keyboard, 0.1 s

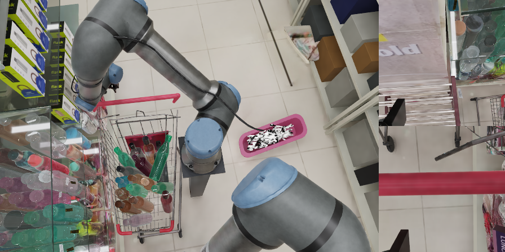R -417 1199 630, 1 100 0, -99 1 -13, 87. L -250 578 -340, -48 88 -6, -10 2 99, 88. Camera 1015, 0 94 35, 100 0 0

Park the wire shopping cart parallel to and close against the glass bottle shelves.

R> r5
